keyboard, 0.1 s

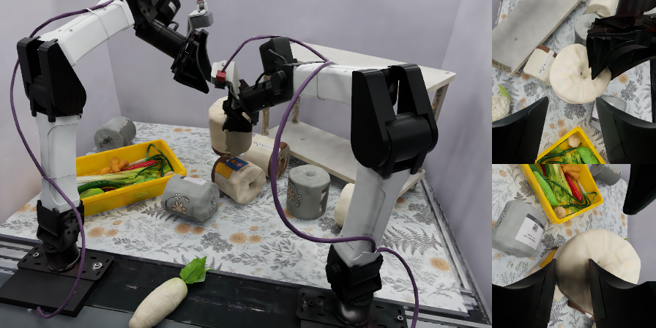R -48 339 771, -84 43 32, 7 -50 86, 40. L -93 261 831, 86 51 -7, -13 7 -99, 64. Camera 597, 0 52 86, 100 0 0

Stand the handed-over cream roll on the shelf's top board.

R> x40 L> f1
